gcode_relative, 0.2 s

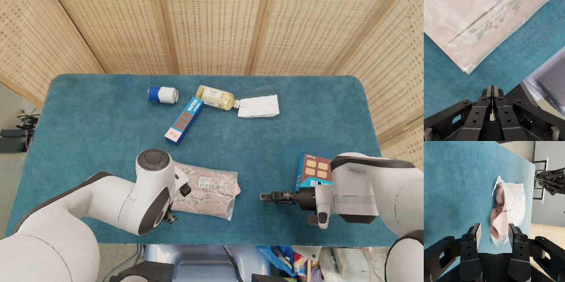R 359 -155 65, -2 89 -45, -1 45 89, 40. L 262 189 87, -31 8 -95, -62 -77 14, 2. Camera 232 23 871, 36 4 -93, 11 -99 0

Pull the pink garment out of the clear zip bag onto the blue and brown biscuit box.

T1 G91 G1 X-0.9 Y1.1 Z0.1 A0.0 B-0.1 C-0.4 S39.7
T2 G91 G1 X1.4 Y1.9 Z-1.3 A-0.3 B-0.3 C-0.6 S0.0
